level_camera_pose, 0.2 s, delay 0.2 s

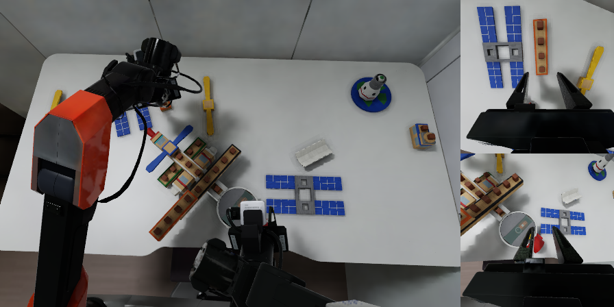R 66 568 60, 17 65 74, 97 -25 0, 32. L -188 621 370, -16 88 45, 95 1 30, 53. Camera 690, 0 95 32, 100 0 0
R517642265517565574597475500032 L453655342484588545595501530053

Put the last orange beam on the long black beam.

R517642265517566574597475500033 L452656345483587547594500535054
